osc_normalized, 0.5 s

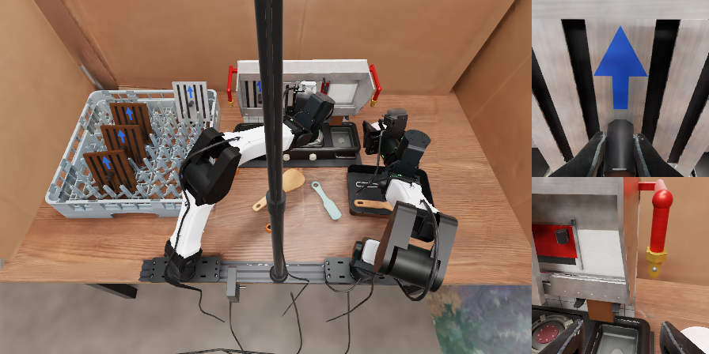R 373 -292 243, 97 18 -15, 18 -98 -1, 42. L 464 -87 222, 92 1 -40, 1 -100 -1, 16. Camera -196 12 880, 52 1 -86, 1 -100 -1

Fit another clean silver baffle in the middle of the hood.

[0.000, 0.000, 0.000, 0.000, 0.000, 0.000, 0.04, -0.012, 0.012, -0.037, 0.027, 0.007, 0.012, 1.00]
